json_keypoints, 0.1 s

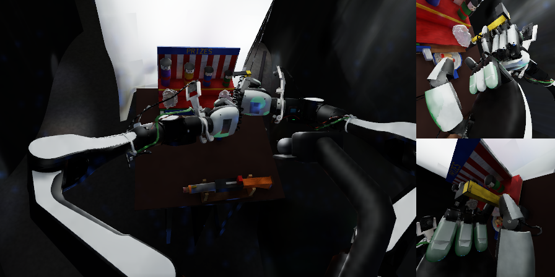R 570 -147 148, 64 7 -77, 9 -100 -1, 14, tips 46 92 66, 47 53 70, 21 76 6, 35 73 -11, 48 72 -25. L 496 -43 117, 58 -12 -81, -8 -99 8, 26, tips 31 -97 73, 31 -43 75, 20 -73 13, 36 -71 1, 49 -73 -16. Camera -34 159 800, 52 -20 -83, -16 -98 13
{"right": {"points": [493.4, -155.7, 240.0, 568.6, -130.5, 148.4, 571.7, -164.2, 148.0], "thumb": [45.8, 91.6, 66.5], "index": [46.8, 53.2, 69.7], "middle": [21.5, 76.0, 5.6], "ring": [34.6, 73.5, -10.6], "little": [48.0, 72.5, -25.1]}, "left": {"points": [426.8, -29.0, 213.7, 494.2, -65.9, 118.7, 498.0, -19.8, 114.8], "thumb": [30.9, -97.1, 73.0], "index": [31.5, -43.5, 75.1], "middle": [19.9, -73.1, 13.3], "ring": [35.7, -71.5, 1.3], "little": [48.9, -72.8, -15.9]}}

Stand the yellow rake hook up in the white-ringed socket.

{"right": {"points": [493.0, -154.8, 239.6, 567.1, -118.8, 148.1, 572.3, -174.0, 147.3], "thumb": [45.5, 97.1, 68.0], "index": [47.2, 47.7, 71.8], "little": [48.1, 72.5, -25.0]}, "left": {"points": [427.9, -17.9, 191.0, 490.8, -55.0, 92.2, 495.3, -2.5, 89.4], "thumb": [30.9, -97.0, 73.0], "index": [31.5, -43.6, 75.0]}}
